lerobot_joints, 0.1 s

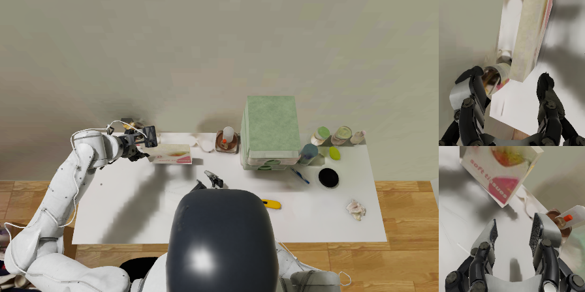R joints -84 -67 41 -116 -107 9 31, 390 38 97, 82 51 -26, 57 -69 45, 47. L joints 45 -33 -61 -105 38 -52 -60, 483 250 198, 42 -40 -81, -91 -18 -38, 69. Camera 76 -2 1171, 38 -2 -92, 0 -100 2
{"right_j1.pos": -83.6, "right_j2.pos": -67.0, "right_j3.pos": 40.6, "right_j4.pos": -115.7, "right_j5.pos": -106.6, "right_j6.pos": 9.0, "right_j7.pos": 30.8, "right_grip.pos": 39, "left_j1.pos": 45.0, "left_j2.pos": -32.7, "left_j3.pos": -61.3, "left_j4.pos": -104.7, "left_j5.pos": 37.7, "left_j6.pos": -51.6, "left_j7.pos": -59.7, "left_grip.pos": 57}

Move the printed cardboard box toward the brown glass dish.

{"right_j1.pos": -87.6, "right_j2.pos": -65.6, "right_j3.pos": 46.2, "right_j4.pos": -120.2, "right_j5.pos": -94.6, "right_j6.pos": 5.7, "right_j7.pos": 32.7, "right_grip.pos": 46, "left_j1.pos": 21.8, "left_j2.pos": -41.2, "left_j3.pos": -41.9, "left_j4.pos": -92.9, "left_j5.pos": 16.3, "left_j6.pos": -53.4, "left_j7.pos": -83.7, "left_grip.pos": 64}
